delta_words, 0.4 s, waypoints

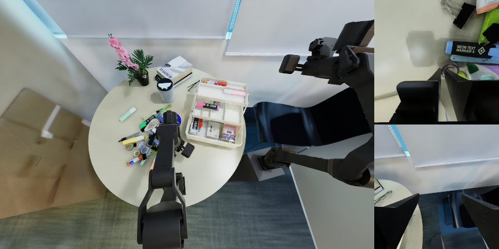R 454 366 433, 10 64 76, 99 2 -15, 86. L -49 630 173, 6 99 10, -86 0 51, 5. Camera 652, 1 91 42, 100 -1 0

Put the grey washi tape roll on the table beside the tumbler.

L left 1 up 47 away 3 tipaway 1 close 5
